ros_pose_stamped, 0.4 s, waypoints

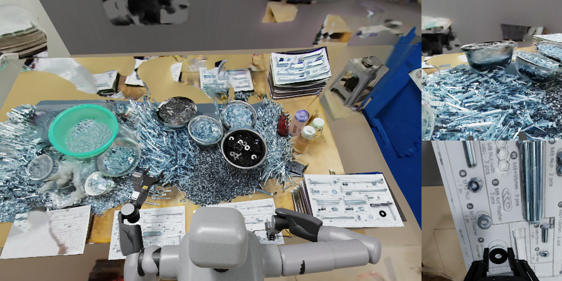R 173 -281 20, 0 -2 -100, 100 -4 0, 28. L 461 315 179, 92 -28 -27, -28 -96 3, 70. Camera -87 44 1363, 53 -2 -85, -1 -100 1
right_pose: {position: {x: 0.1734, y: -0.2810, z: 0.0200}, orientation: {x: 0.720, y: 0.694, z: -0.005, w: 0.008}}
right_gripper: {position: 0.0277}
left_pose: {position: {x: 0.4607, y: 0.3150, z: 0.1789}, orientation: {x: 0.791, y: -0.104, z: 0.595, w: 0.098}}
left_gripper: {position: 0.0704}

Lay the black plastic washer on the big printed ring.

right_pose: {position: {x: 0.1703, y: -0.2804, z: 0.0187}, orientation: {x: 0.720, y: 0.694, z: -0.006, w: 0.005}}
right_gripper: {position: 0.0000}
